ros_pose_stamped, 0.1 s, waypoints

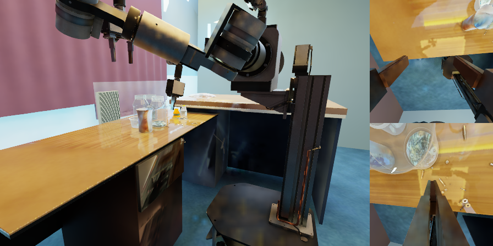R 477 18 112, 10 18 -98, 0 -98 -18, 0. L 422 452 362, 1 1 -100, -5 -100 -2, 74. Camera -160 1014 290, 47 -85 -23, -88 -48 0
right_pose: {position: {x: 0.4774, y: 0.0181, z: 0.1120}, orientation: {x: -0.995, y: 0.004, z: -0.050, w: 0.090}}
right_gripper: {position: 0.0000}
left_pose: {position: {x: 0.4219, y: 0.4523, z: 0.3620}, orientation: {x: -1.000, y: 0.025, z: -0.007, w: 0.007}}
left_gripper: {position: 0.0740}

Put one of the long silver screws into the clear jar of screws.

right_pose: {position: {x: 0.4668, y: 0.0095, z: 0.0781}, orientation: {x: -0.987, y: -0.145, z: -0.047, w: 0.055}}
